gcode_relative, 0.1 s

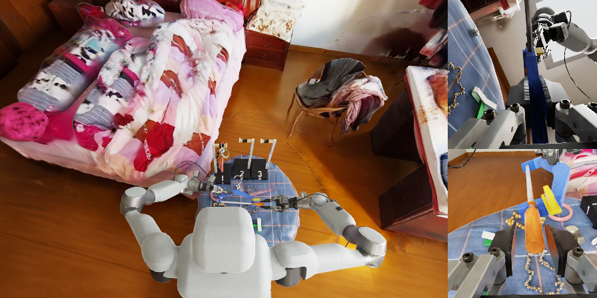R 339 -197 176, 5 95 -30, 100 -7 -4, 31. L 398 -27 180, -23 -97 -4, -28 3 96, 10. Camera -100 -13 1442, 53 2 -84, 2 -100 -1

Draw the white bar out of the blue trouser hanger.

T1 G91 G1 X0.2 Y1.0 Z0.4 A0.0 B0.0 C0.0 S32.0
T2 G91 G1 X0.0 Y0.0 Z0.0 A0.0 B0.0 C0.0 S0.0
